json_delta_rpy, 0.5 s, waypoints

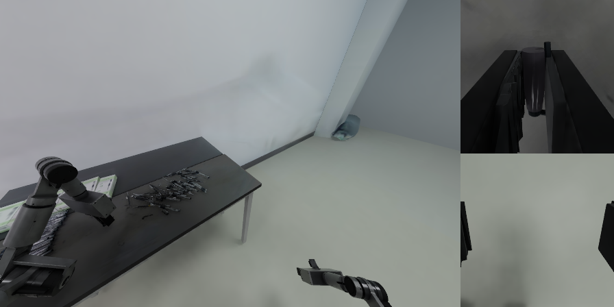R 531 -389 -291, 34 3 -94, 0 -100 -3, 72. L 612 514 59, -1 1 -100, -19 -98 0, 11. Base. Camera 331 0 588, 82 0 -57, 0 -100 -1

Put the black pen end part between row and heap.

{"right": {"position": {"x": 0.8, "y": 0.5, "z": 0.3}, "rotation": {"roll": -0.1, "pitch": 0.1, "yaw": 0.0}}, "left": {"position": {"x": 20.8, "y": 82.6, "z": -23.6}, "rotation": {"roll": 0.2, "pitch": -0.5, "yaw": -26.5}, "grip": 0.10}, "base": {"forward": 0.0, "left": 0.0, "turn_left": 0.1}}
